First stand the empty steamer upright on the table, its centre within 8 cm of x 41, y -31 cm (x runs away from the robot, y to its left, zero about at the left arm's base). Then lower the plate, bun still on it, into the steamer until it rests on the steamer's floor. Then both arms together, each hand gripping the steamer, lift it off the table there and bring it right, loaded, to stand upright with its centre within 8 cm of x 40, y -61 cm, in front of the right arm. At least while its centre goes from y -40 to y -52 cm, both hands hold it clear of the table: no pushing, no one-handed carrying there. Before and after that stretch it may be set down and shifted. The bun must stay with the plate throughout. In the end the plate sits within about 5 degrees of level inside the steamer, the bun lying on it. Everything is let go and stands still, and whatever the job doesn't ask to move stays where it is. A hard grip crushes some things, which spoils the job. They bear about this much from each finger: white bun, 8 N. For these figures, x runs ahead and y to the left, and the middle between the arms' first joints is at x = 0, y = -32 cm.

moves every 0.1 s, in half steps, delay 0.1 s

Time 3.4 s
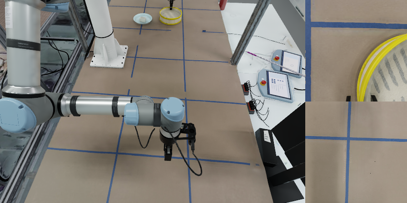C555 R516698324500600495497495400087 L539737706500600500494500400031

L500500500500500500485
L500498500500500500487
L500498500500500500477
L500498500500500500479
L500498500500500500484
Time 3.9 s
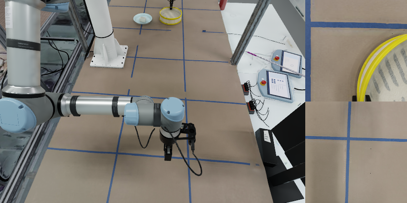C555 R516698324500600495497495400087 L539737706500600500494500400015

L500498500500500500486
L500500500500500500490
L500500500500500500490
L500500500500500500490
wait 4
L500490500
L500480500
L500456500
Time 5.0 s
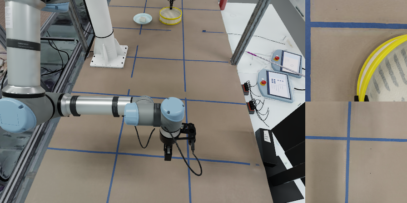C555 R516698324500600495497495400087 L539737706500600500494500400010

L500436500
L500434500
L500438500
L498456500
L498472500
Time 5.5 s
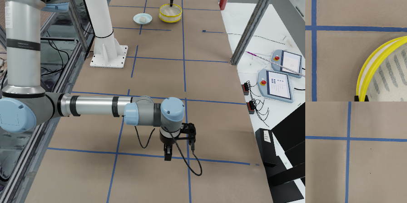C555 R516698324500600495497495400087 L539729706500600500494500400010

L498484500
L500492500
L500496500
hold
hold
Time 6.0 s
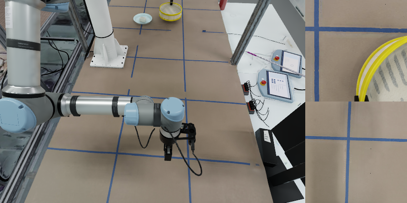C555 R516698324500600495497495400087 L539726706500600500494500400010

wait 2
L499502490
L496502482
L493502454
L488502429
L480502389
L475500358
